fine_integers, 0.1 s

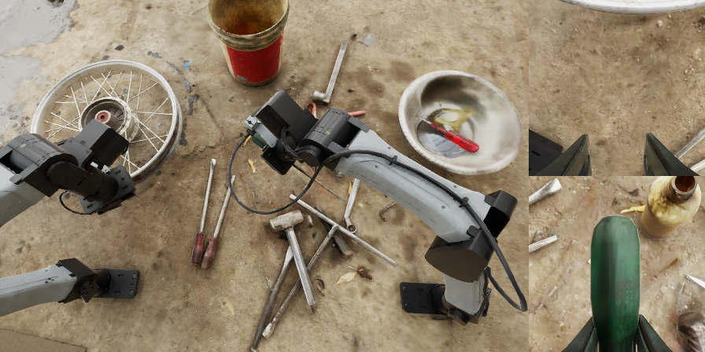R 326 -6 157, 31 33 -89, 81 -59 6, 23. L 200 344 138, 2 6 -100, 57 -82 -4, 35. Camera 72 -3 722, 32 3 -95, 4 -100 -2
32586,-595,15687,-25904,-13408,-6539,2260,20026,34391,13799,-29495,-9231,-505,3509

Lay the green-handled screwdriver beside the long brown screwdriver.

25318,1848,16397,-20827,-19816,-5865,0,19323,33640,14209,-29844,-9475,197,3582
